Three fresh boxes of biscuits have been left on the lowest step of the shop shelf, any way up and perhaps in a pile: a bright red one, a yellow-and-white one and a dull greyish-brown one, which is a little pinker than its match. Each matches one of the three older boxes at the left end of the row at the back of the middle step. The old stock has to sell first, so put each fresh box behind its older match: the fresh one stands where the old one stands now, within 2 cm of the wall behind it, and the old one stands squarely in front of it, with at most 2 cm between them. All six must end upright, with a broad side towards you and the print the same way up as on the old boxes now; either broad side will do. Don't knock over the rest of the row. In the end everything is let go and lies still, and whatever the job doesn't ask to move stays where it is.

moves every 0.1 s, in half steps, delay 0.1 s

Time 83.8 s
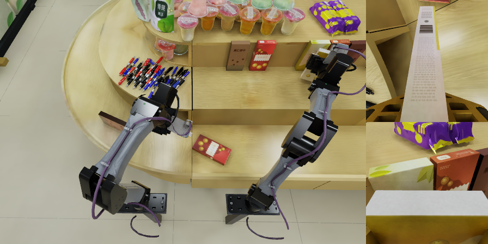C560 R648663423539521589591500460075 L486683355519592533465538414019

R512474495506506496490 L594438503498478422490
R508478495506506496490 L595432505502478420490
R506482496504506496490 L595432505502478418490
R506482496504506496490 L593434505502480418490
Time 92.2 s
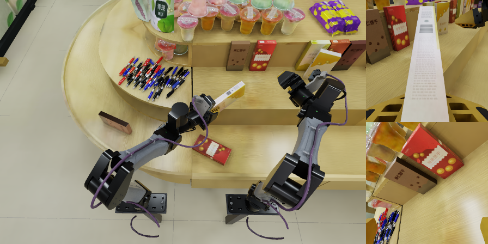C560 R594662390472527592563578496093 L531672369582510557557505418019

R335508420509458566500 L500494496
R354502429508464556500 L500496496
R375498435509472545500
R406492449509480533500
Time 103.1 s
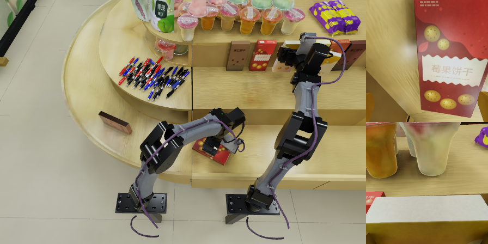C560 R613657433504519598600501496075 L533719354503598521450519415092

R509498511 L475506488493500511500
R509498511 L475506488493500511500
R509500511 L475506488493500511500
R509500511 L475506488493500511500
R509500511 L475506488493500511500
R509500511 L475506488493498511500
R509500511 L475506488493498511500
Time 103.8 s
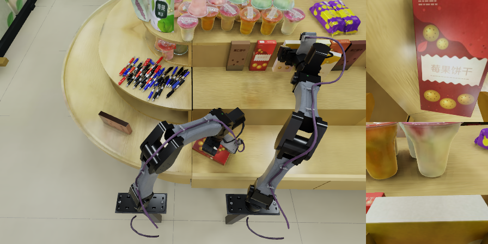C560 R613657434504519598600501496075 L532719354502598521450519416092

R507500510 L477506490493498511500
R504500506 L479506492495498508500
R504496502 L481506491495498508500
R504492500 L481504493495498508500
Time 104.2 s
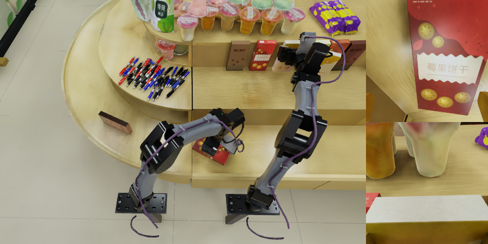C560 R614658435504519598600500496075 L532719354501598520449518416092

R504492500 L481504493495498508500
R516496521504500498490 L483504493494498506500
R527500542506502498490 L483504493494498506500
R532516554 L483504493496498506500
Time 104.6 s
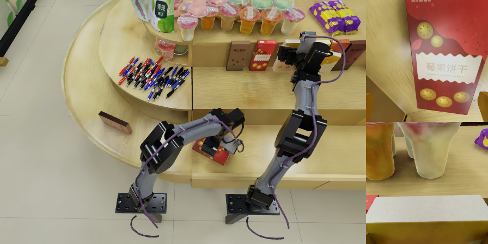C560 R614657437504518598600500496075 L531719353501598520449517416092

R528536550 L483504493496498506500
R518546531496500502490 L483504493496498506500
R511544517494500502490 L483504493494498506500
R506528506494500502490 L483504493496498506500
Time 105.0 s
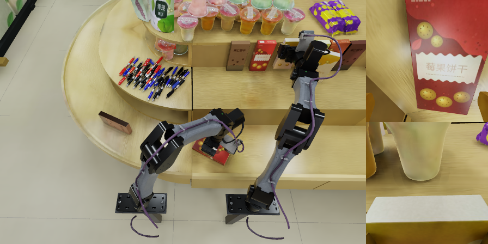C560 R618664444504519598600500496075 L531719353500598520449517416092

R504520500 L485504493496498506500
R504516500 L486504495496498506500
R504514500 L488504495496498506500
R500514500 L488504495496498506500
R498514502 L488504495496498504500
R500514500496500502520 L488504495496498504500
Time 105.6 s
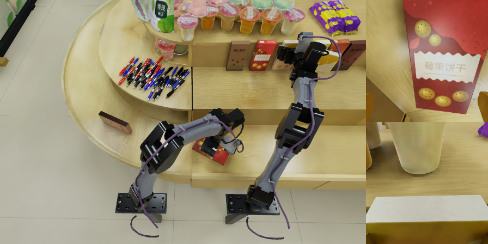C560 R618665445504520598600500496075 L531719353500598519449517415092

R504514500496502502520 L488504495496498504500
R504514500496502502516 L488504495496498504500
R504514500 L488504495496498504500
R506514500 L490502497
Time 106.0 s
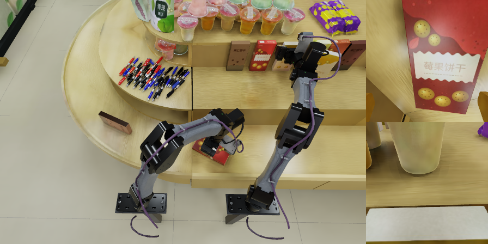C560 R618665445504520598600500496093 L531719353499598519449516415092

R504514500 L492502497
R504514500 L494500498
R504514500
R502496494
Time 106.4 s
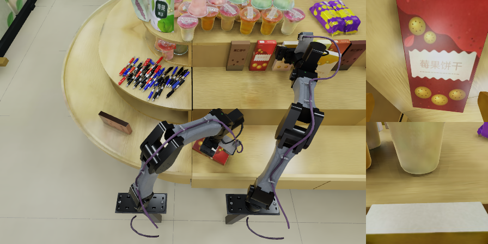C560 R618665445504520598600500496093 L530720353498598518449515415092

R499478488
R499448486
R497424482
R494412478
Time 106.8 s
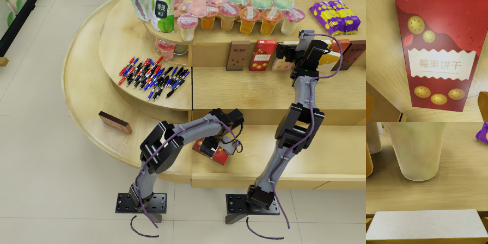C560 R618661445504519598600500496093 L529720353498598518449514415092

R494422474492500505500
R486460453488500507500
R479488431486500507500
R463514413483500507500
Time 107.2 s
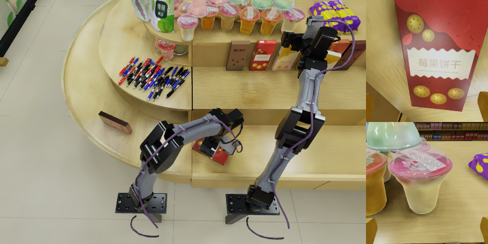C560 R617647443505516599600499496093 L529720353497598518449514415092

R450504398486498505500
R435500411494500502500
R424506430498500500500
R405532459498500500500
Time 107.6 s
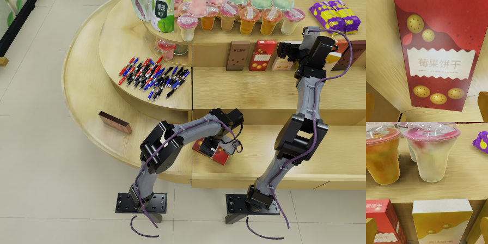C560 R612652431505524597600501495093 L529720353497598518449514415092

R384554481496500500500
R393556490
R413546489
R449520494506508502500
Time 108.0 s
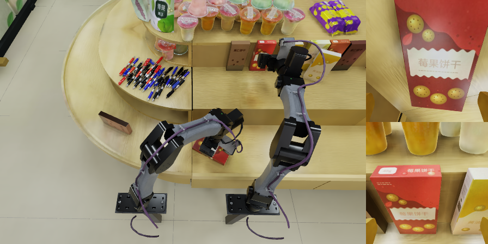C560 R593665430501530595600500499093 L529720353497598518449514415092

R474502500508508501500
R490480499510508501500
R496484494508506503500
R497492490504504506500
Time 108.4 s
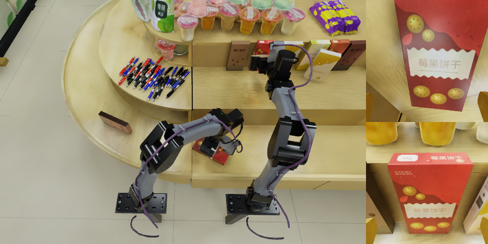C560 R588667431504528596600498496093 L529720353497598518449514415092

R495496490502502506500
R493500488
R493502488
R493502488
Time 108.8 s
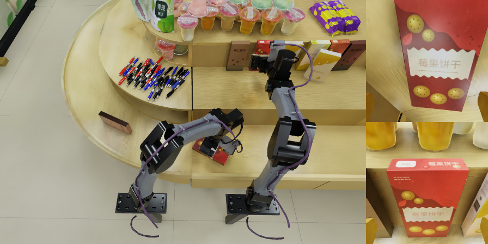C560 R589666431505526596600498495093 L529720353497598518449514415092

R493502488
R493504488
R493504488
R493504488
R493504488498500506500
R493504488498500506500
R493502488
R493504488
R493504488
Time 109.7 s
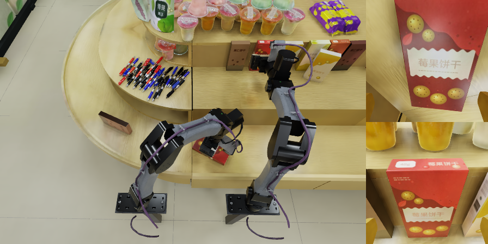C560 R589666431505526596600498495093 L529720353497598518449514415092

R493504488
R493502488
R493502488
R493498488
R493494490
R493494490
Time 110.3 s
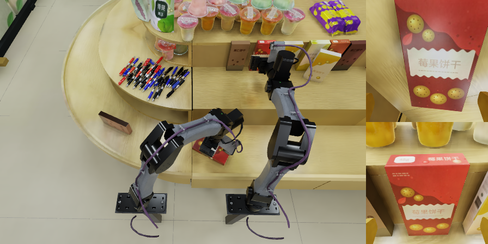C560 R589667431505527596600499495093 L529720353497598518449514415092

R493494490
R493494490
R493494490
R493494490
R493494490
R493490490
R495486492
R498484494
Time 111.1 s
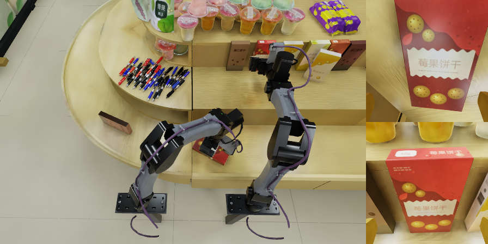C560 R588668430505528596600500495093 L529720353497598518449514415092

R500490496
R500492496
R500492496
R502492520 L494520496496500506500
R501490544504500500500 L487540493491500511500
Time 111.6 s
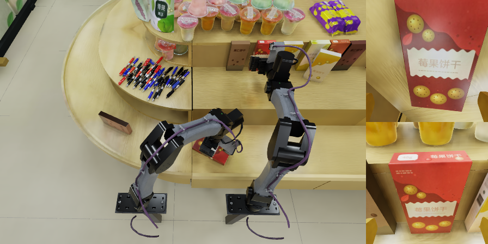C560 R588668430505527596600500495093 L529720353497598518449514415092

R505488560506500500500 L485554491489500515500
R507500572504500500500 L483558491489500517500
R511518565 L485550491491500515500
R513522559500500500500 L485542491491500513500
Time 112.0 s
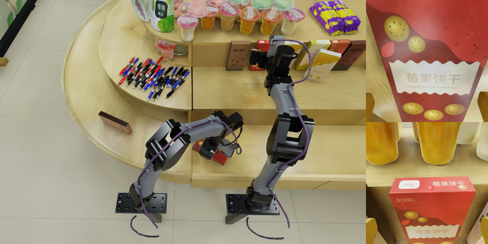C560 R588664437504523597600500496093 L528728352490599513449506414092

R510520549 L489532493493500509500
R507516542 L492524495494500506500
R506514532 L494514496
R506514524 L496506496
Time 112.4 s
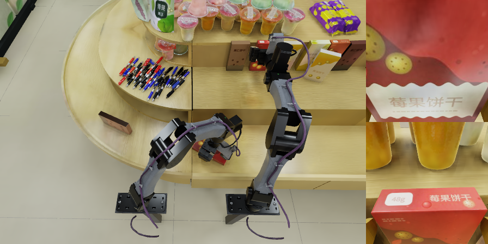C560 R589665442504523597600500496093 L527733351486598510449501414092

R506516520498500500460 L496502498500500502460
R504516520498500500460 L496502498500500502460
R506516520498500500477 L496502498498500502476
R506516520498500500480 L498502496498500502479
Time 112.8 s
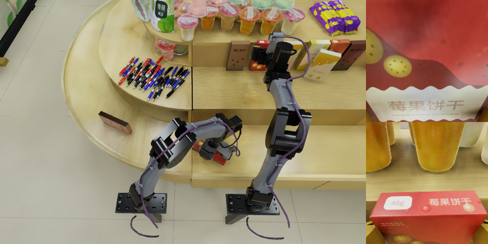C560 R589664442504522597600500496073 L526733351485598509449501414073

R504516520498500500480 L498502496498500502479
R504516520498500500480 L498502498498500500479
R504516520 L498502498
R506516520 L496502498
R504516520 L496502498
R503516516 L496502498
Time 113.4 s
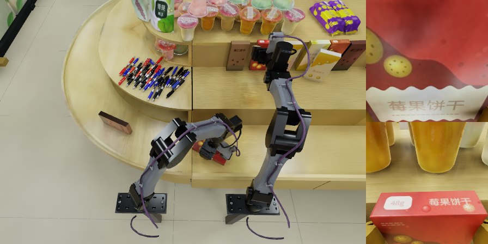C560 R589664443504522597600500496073 L526733351485598509449501414073

R502492500 L500486500502500498490
R503470488 L502470500506500494490
R499458466498498500490 L506442504511500487490
R498448446 L513414507514502479490
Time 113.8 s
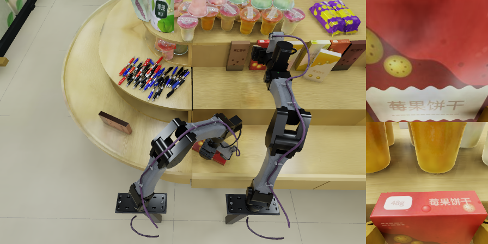C560 R589664443504523597600500496073 L526733351485598509449501414073

R473446440502494500490 L501372514523508462490
R451450440504494500490 L487340519530516450490
R405466461504492500490 L478332522535524439490
R366484478502490500490 L486338525539532431490
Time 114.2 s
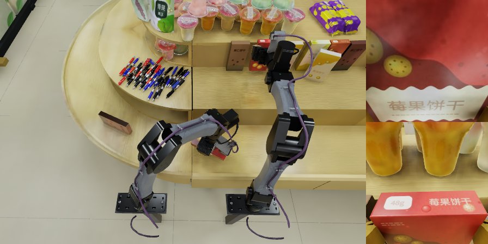C560 R585658436503522597600500497073 L524718353499598518449515415073

R345492490502490502490 L496358522541538429490
R349492489504492502490 L506368522543542427490
R363484490506498502490 L512370523545544426490
R371480494508502501490 L518364527548546422490
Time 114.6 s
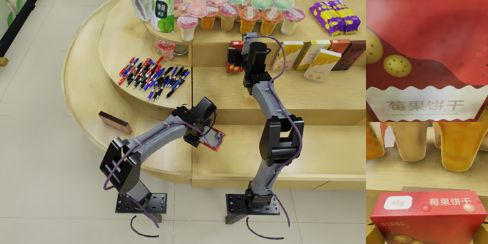C560 R556660435492523597600500508073 L516699356530590531450543425073

R390482498508504501490 L519360533552548420490
R404482507510504501490 L517358537554548420490
R436486523510506501490 L514358547558550419490
R456494531508508501490 L510356553560550419490
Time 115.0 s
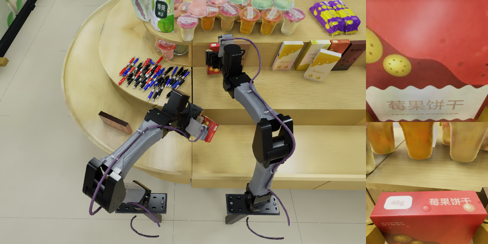C560 R534659433488522597599500512073 L511686362560570538460568438073

R482496527506508502490 L505356560564552419490
R498492520506508502490 L501354562566552419490
R505484516506506502490 L500364558563550429490
R505482514508504503490 L498378550559548437490
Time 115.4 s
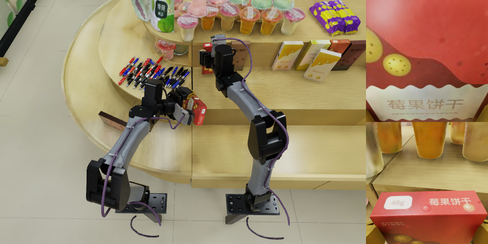C560 R530661435490522597599499510073 L506673376583537541482588457073

R503482514508504503490 L500388530550540450490
R503486512506504502490 L499390518547534460490
R503488512506502502490 L506404498540528473490
R503488512 L507420487535522483490
